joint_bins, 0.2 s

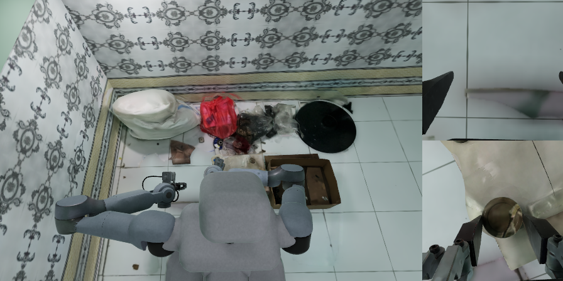R joints -15 73 -60 97 121 13 87, 368 13 168, 27 -9 -96, -33 -94 0, 43. L joints 9 -13 74 -130 -104 6 -54, 316 259 231, 42 0 -91, 0 -100 0, 101. Camera -93 42 1557, 45 1 -89, -2 -100 -2

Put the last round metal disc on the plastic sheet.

130 133 118 117 132 134 118 0 128 128 128 128 128 128 128 254
